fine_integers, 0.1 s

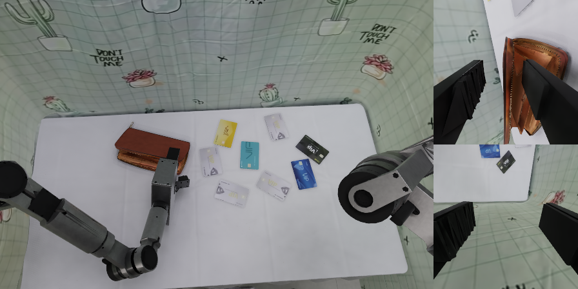R 407 -412 370, 28 1 -96, 96 2 28, 72. L 477 117 63, 87 -11 -48, -46 16 -87, 41. Camera 190 14 832, 39 -2 -92, -5 -100 0
40711,-41172,36978,20472,20948,3111,7177,47690,11713,6285,-13806,17454,-9422,4143

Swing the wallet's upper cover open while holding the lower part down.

40711,-41173,36978,20467,20955,3111,7177,47689,11706,6299,-13795,17462,-9417,3573
